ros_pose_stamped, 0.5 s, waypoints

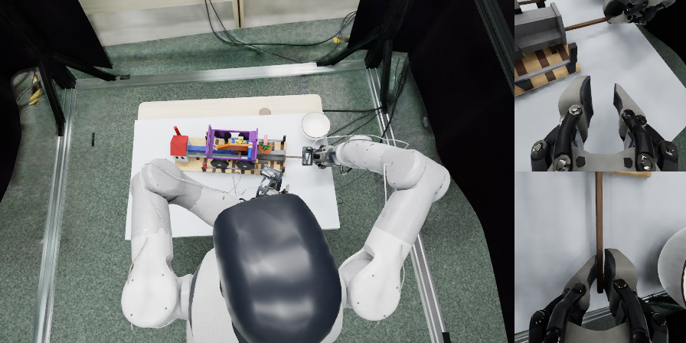R 482 -230 27, 28 49 -82, 96 -12 25, 6. L 358 -106 87, 64 -59 -49, -55 -80 25, 24. Camera 9 16 1235, 33 -2 -94, -5 -100 0
right_pose: {position: {x: 0.4819, y: -0.2303, z: 0.0267}, orientation: {x: -0.693, y: -0.657, z: -0.285, w: 0.087}}
right_gripper: {position: 0.0058}
left_pose: {position: {x: 0.3582, y: -0.1060, z: 0.0873}, orientation: {x: 0.842, y: -0.194, z: 0.437, w: 0.251}}
left_gripper: {position: 0.0236}

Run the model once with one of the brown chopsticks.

right_pose: {position: {x: 0.4836, y: -0.2145, z: 0.0271}, orientation: {x: -0.693, y: -0.657, z: -0.284, w: 0.089}}
right_gripper: {position: 0.0000}
left_pose: {position: {x: 0.3580, y: -0.1059, z: 0.0872}, orientation: {x: 0.842, y: -0.194, z: 0.437, w: 0.251}}
